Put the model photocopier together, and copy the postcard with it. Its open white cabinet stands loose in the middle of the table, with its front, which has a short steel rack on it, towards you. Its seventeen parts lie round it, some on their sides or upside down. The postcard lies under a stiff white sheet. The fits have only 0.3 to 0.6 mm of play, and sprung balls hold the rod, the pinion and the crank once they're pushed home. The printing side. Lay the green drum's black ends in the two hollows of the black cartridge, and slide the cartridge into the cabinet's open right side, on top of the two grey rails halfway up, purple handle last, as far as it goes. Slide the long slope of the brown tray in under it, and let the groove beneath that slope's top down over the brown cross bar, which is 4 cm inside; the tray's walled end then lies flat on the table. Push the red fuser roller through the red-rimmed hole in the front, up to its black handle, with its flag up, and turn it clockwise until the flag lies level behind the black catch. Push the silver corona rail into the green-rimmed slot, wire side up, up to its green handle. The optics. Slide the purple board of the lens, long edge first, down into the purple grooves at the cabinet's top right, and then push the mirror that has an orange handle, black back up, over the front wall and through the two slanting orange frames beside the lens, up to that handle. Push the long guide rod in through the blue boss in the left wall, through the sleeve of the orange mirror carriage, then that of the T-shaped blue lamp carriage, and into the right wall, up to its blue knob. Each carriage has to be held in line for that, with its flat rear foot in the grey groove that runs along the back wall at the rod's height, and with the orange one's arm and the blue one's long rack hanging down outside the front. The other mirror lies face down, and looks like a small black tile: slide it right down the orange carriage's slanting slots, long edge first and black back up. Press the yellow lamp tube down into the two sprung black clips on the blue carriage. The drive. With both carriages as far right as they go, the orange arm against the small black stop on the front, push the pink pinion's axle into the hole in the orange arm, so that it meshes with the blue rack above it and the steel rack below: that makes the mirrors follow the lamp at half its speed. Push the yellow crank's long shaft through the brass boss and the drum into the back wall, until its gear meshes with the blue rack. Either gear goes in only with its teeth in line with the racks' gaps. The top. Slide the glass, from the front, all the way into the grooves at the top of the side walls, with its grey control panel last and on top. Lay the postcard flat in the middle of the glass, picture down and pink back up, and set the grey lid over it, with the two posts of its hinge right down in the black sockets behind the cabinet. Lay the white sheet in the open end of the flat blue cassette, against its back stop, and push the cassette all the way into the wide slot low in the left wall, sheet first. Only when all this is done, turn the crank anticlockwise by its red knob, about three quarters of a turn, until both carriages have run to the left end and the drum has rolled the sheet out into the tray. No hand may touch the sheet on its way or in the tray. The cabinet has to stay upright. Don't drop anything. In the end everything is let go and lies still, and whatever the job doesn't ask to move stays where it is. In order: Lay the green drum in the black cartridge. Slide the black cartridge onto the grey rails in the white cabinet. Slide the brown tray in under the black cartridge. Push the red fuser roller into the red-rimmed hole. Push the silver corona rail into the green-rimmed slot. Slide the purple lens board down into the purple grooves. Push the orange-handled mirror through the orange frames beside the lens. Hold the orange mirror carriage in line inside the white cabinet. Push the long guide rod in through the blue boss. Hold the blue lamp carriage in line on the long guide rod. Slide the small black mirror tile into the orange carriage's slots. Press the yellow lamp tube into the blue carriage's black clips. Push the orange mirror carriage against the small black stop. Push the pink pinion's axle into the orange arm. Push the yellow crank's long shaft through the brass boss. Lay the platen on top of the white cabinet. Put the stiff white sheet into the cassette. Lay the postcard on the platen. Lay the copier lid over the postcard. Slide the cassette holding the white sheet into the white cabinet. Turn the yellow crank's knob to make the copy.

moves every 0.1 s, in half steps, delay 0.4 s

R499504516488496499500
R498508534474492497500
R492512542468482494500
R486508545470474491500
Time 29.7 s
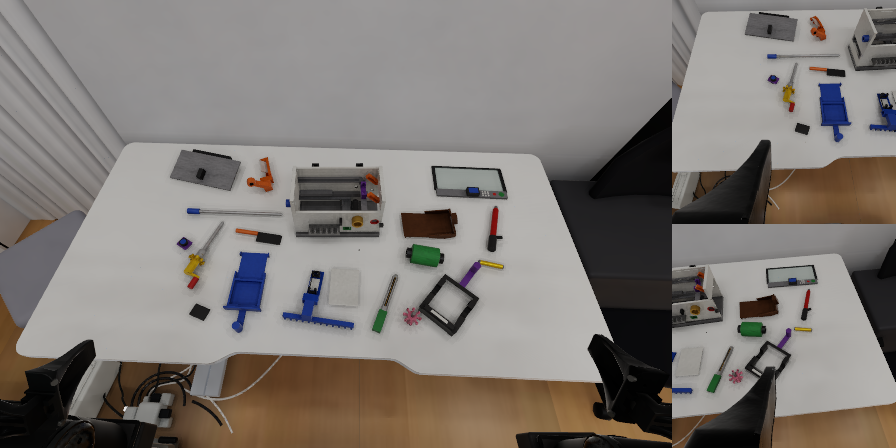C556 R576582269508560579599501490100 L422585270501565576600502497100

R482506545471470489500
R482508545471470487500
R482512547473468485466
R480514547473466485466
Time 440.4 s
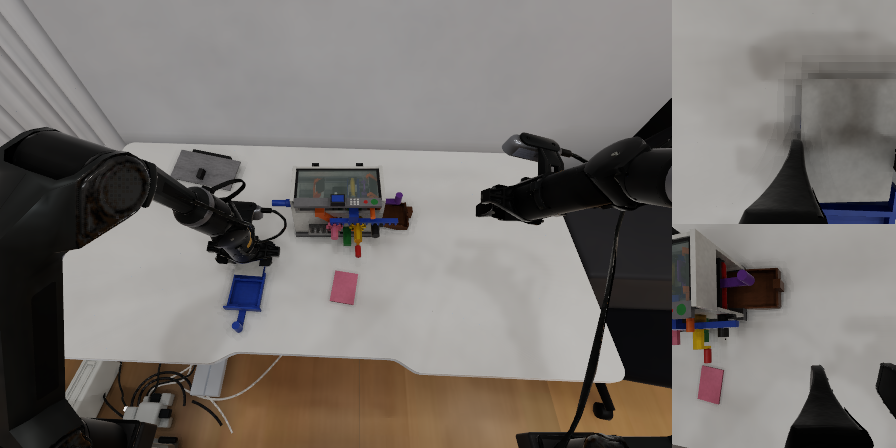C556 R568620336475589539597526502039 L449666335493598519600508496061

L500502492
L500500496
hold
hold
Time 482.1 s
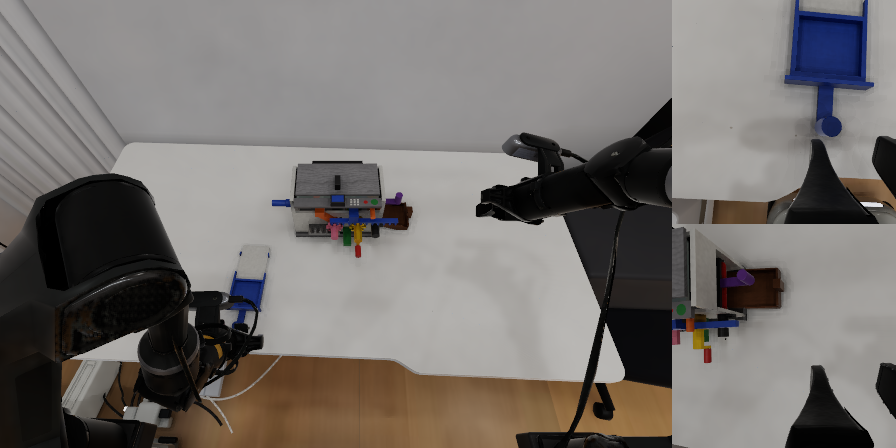C556 R568620336475589538597526502039 L449657293498588548600500504037

L498494502
L500496504
L502496504
L502498502
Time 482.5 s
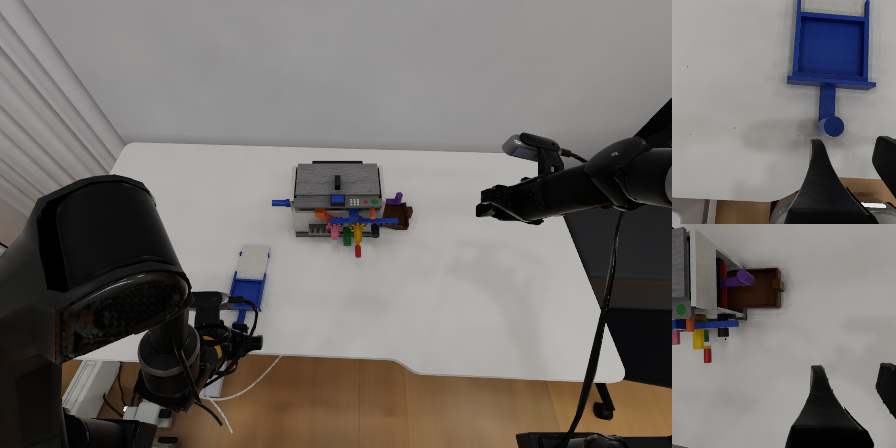C556 R568620336475589538597526502039 L448657293497587549600501504037

hold
hold
hold
L500514506
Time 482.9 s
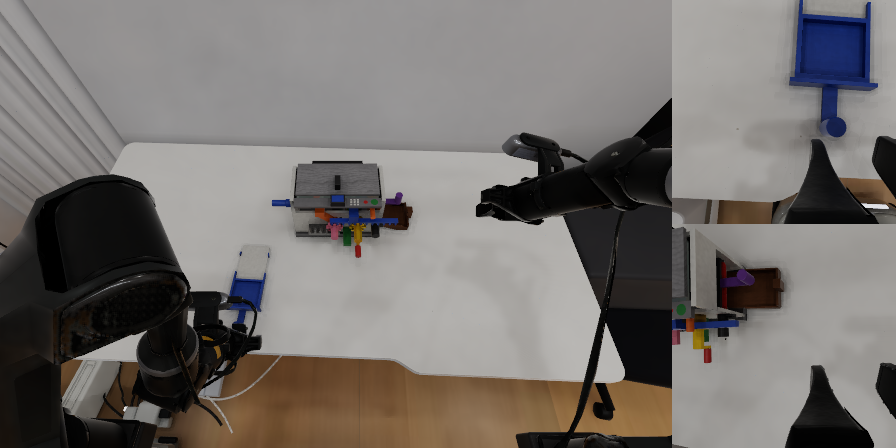C556 R568620336475589538597526502039 L448656293497587549600502503037

L500526510
L501534514502498500500
L505532514
L505528514
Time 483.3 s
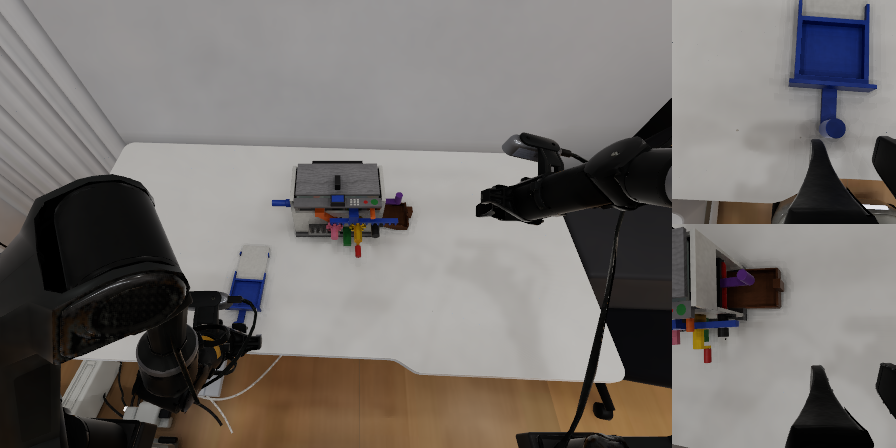C556 R568620336475589538597526502039 L448656293497587550600502503037

L504524510
L504524510
L504524510
L504524510
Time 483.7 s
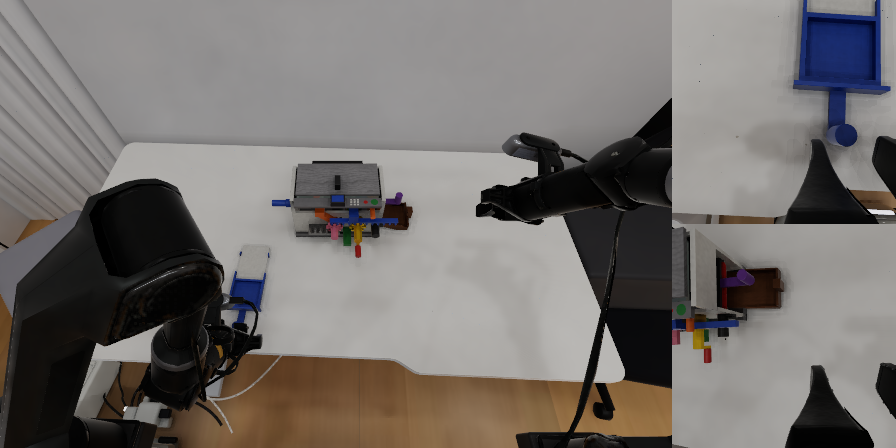C556 R568620336475589538597526502039 L447661295496586551600503503037

L504524508
L504518506
L504512504
L504510504
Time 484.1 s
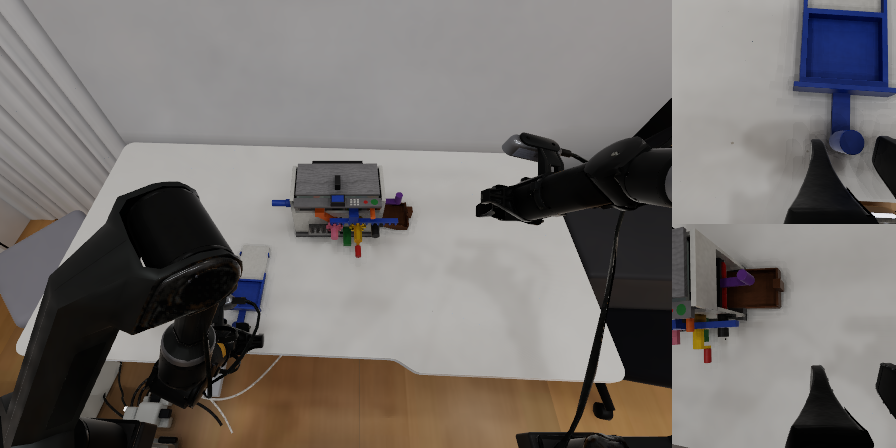C556 R568620336475589538597526502039 L447663296496586551600503503037

L504508504
L504508502
L502508502
L502506502
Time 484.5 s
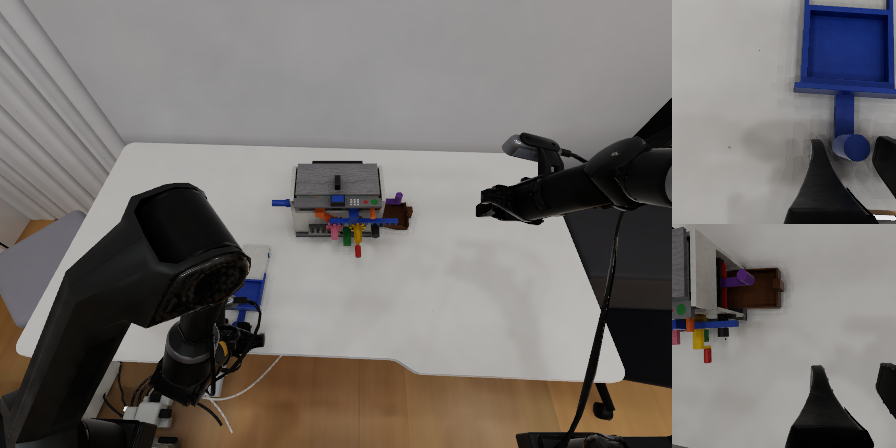C556 R568620336475589538597526502039 L447665296496586551600502503037

L502504502
hold
hold
hold
L498502498498500500464
